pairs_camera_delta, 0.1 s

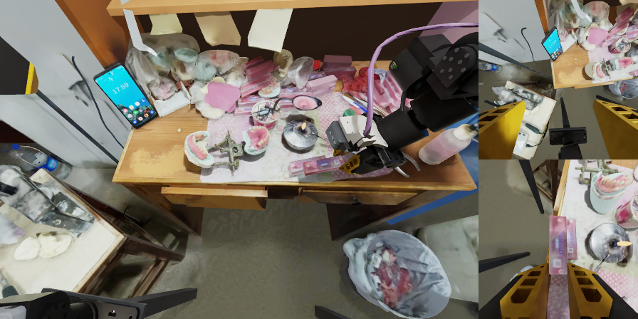R 204 1 417, -48 46 75, -18 -89 43, 21. L -302 -97 256, 13 3 99, 99 11 -13, 93. Camera 612, -6 -49 -87

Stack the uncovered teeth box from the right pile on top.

R: position x=-14 y=-17 z=+18 rotation rx=+1.0 ry=-0.9 rz=-1.5 grip=-11 | L: position x=+0 y=+0 z=+0
